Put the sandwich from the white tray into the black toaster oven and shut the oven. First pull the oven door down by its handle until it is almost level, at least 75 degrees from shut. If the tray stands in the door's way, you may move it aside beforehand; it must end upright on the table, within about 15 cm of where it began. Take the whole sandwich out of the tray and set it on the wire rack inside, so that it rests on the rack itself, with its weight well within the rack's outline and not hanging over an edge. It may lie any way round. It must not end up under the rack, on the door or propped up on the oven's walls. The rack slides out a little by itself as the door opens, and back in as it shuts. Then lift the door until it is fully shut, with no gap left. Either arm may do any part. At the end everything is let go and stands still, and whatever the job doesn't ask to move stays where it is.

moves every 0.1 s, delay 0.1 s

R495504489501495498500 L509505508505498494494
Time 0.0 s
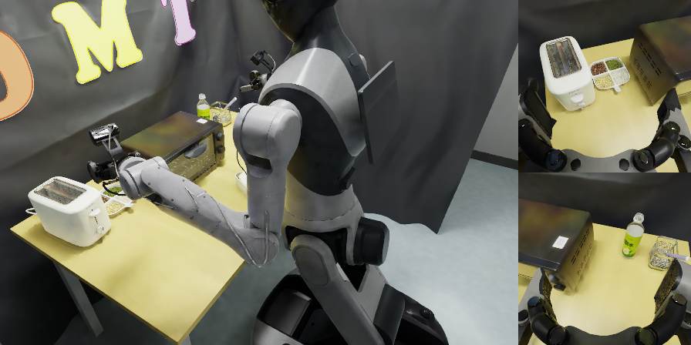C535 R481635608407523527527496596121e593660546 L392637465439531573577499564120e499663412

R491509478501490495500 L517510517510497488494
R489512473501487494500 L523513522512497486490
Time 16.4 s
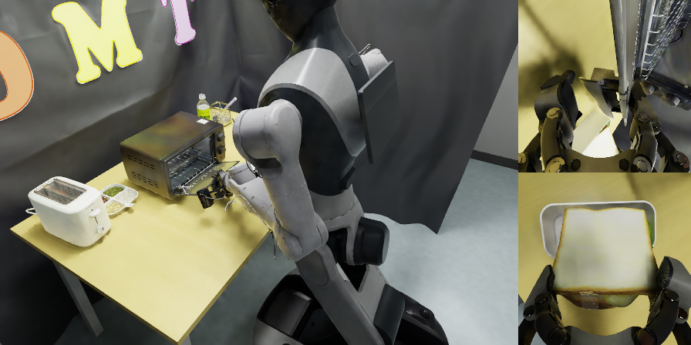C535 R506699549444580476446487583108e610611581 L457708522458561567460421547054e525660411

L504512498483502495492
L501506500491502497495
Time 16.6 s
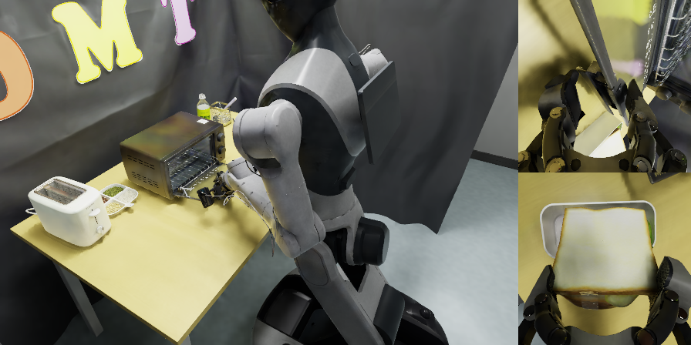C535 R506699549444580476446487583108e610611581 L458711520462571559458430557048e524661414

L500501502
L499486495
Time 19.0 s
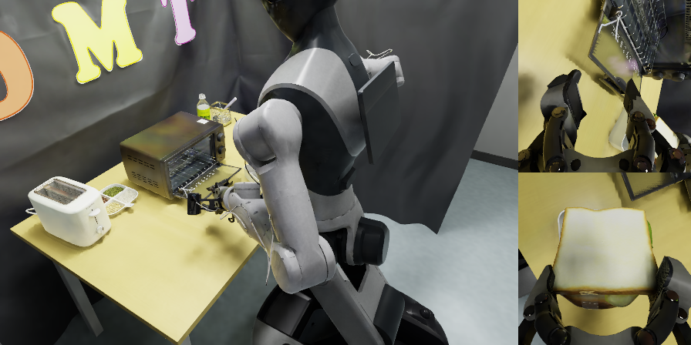C535 R508683550446580474443488581108e620613570 L452693489447550568501420560045e521644375

hold
hold
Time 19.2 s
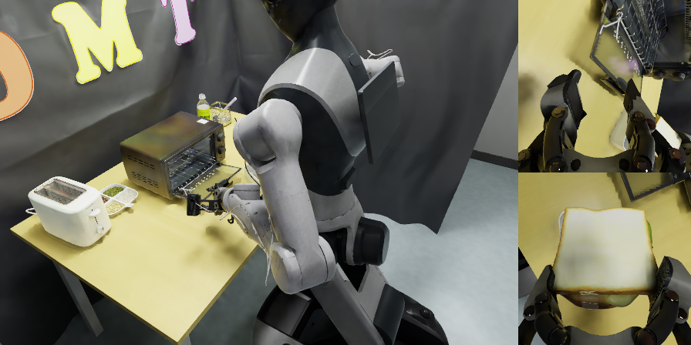C535 R508683550446580474443488582108e620613570 L452694488447550569502420560045e521644374

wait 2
R489498495499505506500
R477497490497511511500
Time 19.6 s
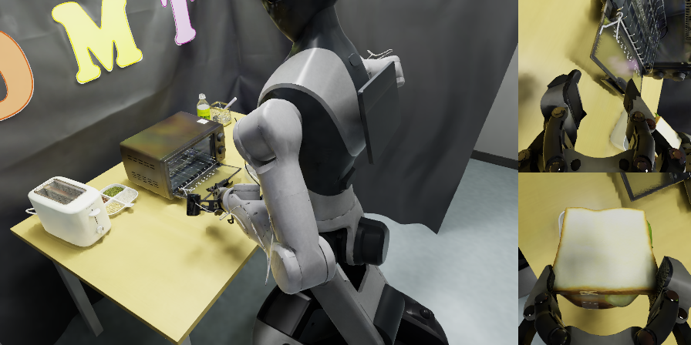C535 R507682550444579475445487582108e620613570 L452694488447550569502420560045e521644374

R474497485495513512500
R473497485495513513500
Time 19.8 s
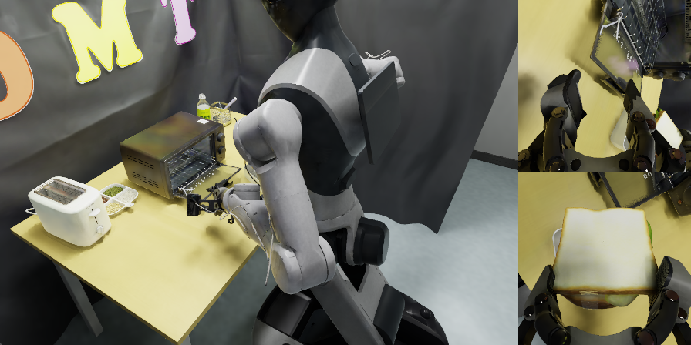C535 R502682549435573479455484588107e620614570 L452694488447550569502420560045e521644374

R472498485495513513500
R471499484496512512500
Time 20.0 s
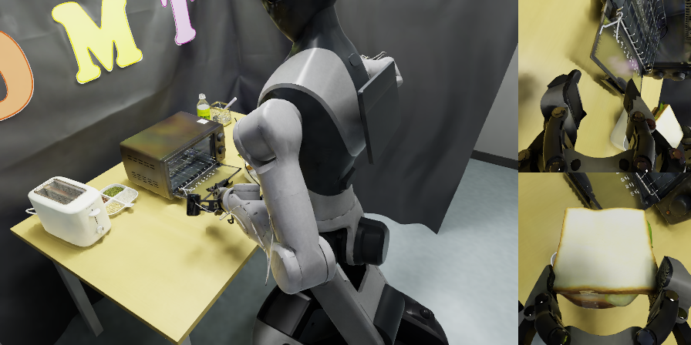C535 R498681547428567483463483591107e618615571 L452694488447550569502420560045e521644374

R468500485496512512500
R464499485495513514500
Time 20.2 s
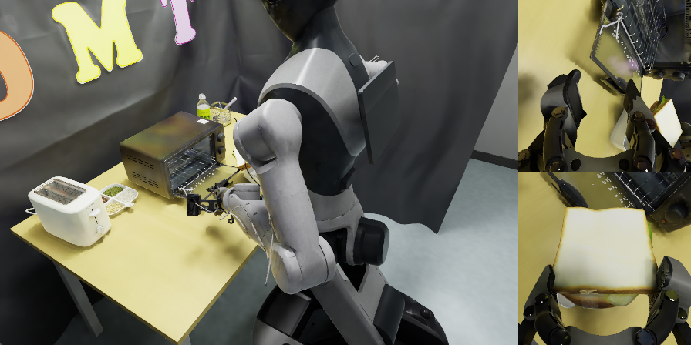C535 R491681544420559490475483595107e615622572 L452694488447550569502420560045e521644374

R475499490496509509500
R475500489496508508500
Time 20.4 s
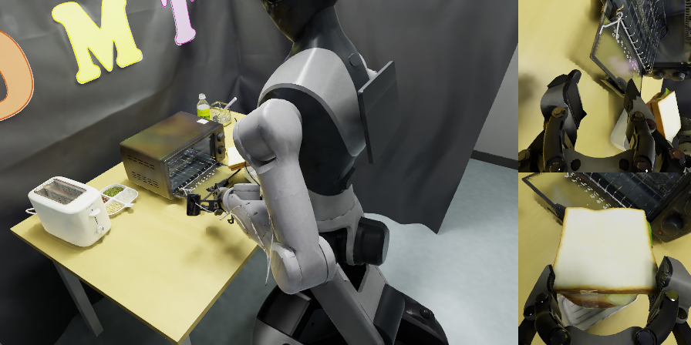C535 R485681541415552495485484597107e614632566 L452694488447550569502420560045e521644374

R469502489497511510500
R474503487496509509500
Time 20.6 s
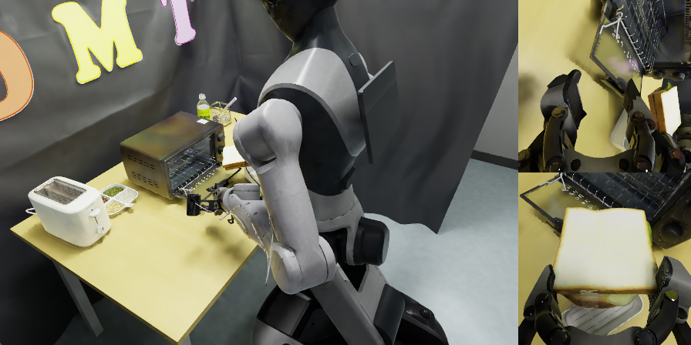C535 R481681540412547500492484598107e612639561 L452694488447550569502420560045e521644374

R473502486495509509500
R468503488496511510500
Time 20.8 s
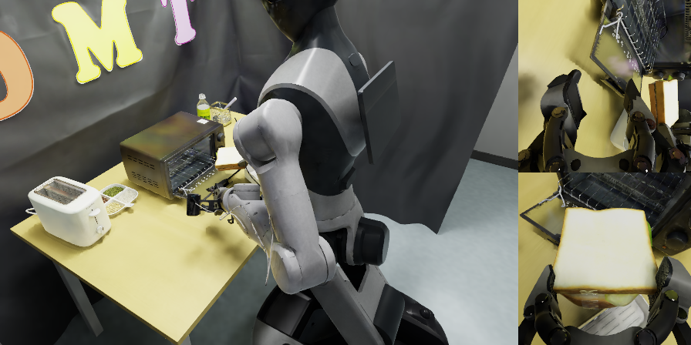C535 R476681538409541505499487599107e609647554 L452694488447550569502420560045e521644374

R473503487496509508500
R472503490496508508500
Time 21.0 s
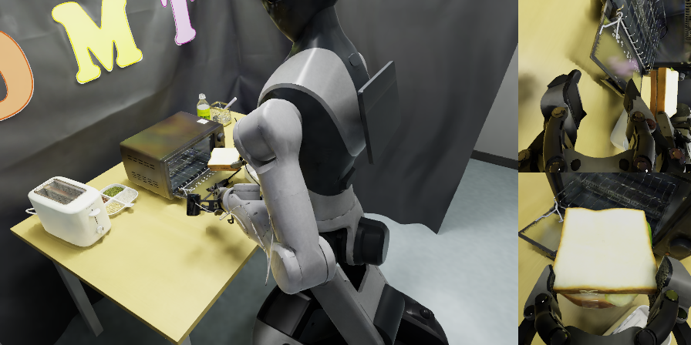C535 R470682536407535511507489599107e605653547 L452694488447550569502420560045e521644374

R466503493497509509500
R472503494498507507500
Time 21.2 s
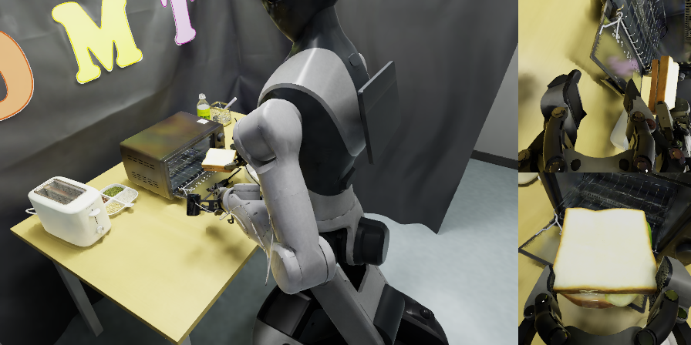C535 R465682535406530516514492599107e601658542 L452694488447550569502420560045e521644374

R471503499498505505500
R467504506498505505500
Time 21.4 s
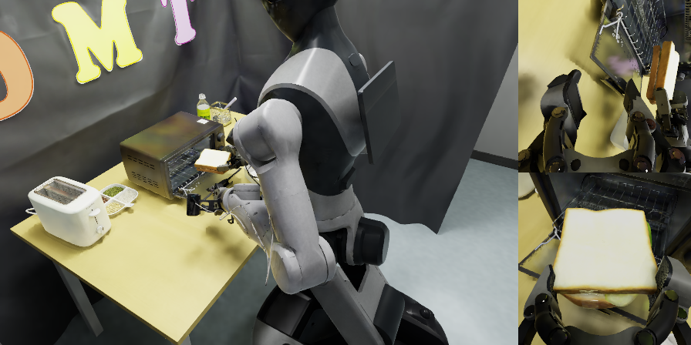C535 R459683534405526520519494598107e595662537 L452694488447550569502420560045e521644374

R468503507498505504500
R469503510499504503500
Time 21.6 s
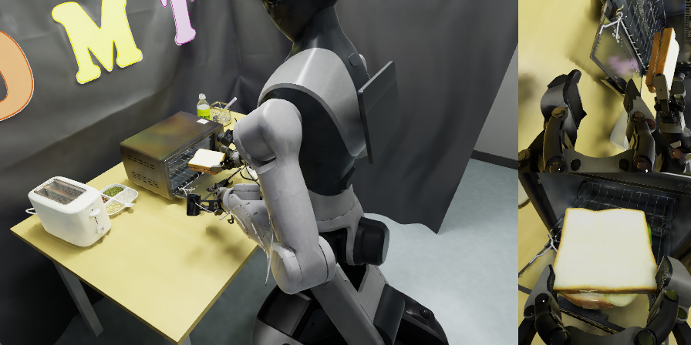C535 R453684535405524522522496597107e590664535 L452694488447550569502420560045e521644374

R467503513499503503500
R466503515499503503500
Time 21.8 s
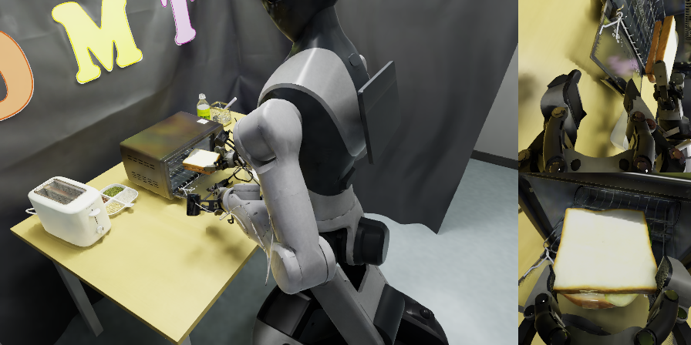C535 R447685537406522524524497597107e584666533 L452694488447550569502420560045e521644374

R466503515500503503500e467506491
R468504514500502503500
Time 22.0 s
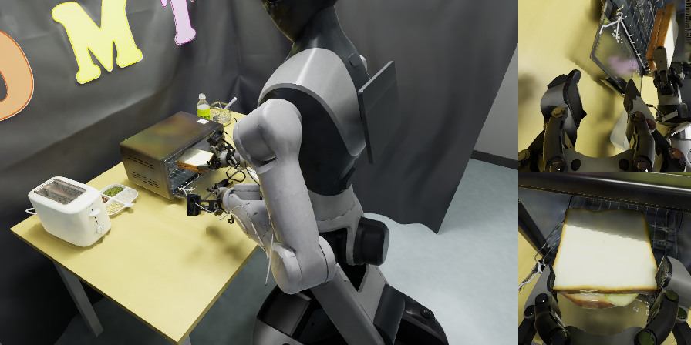C535 R441686540406521526526498596107e578667532 L452694488447550569502420560045e521644374

R472504513499502502500
R484502508
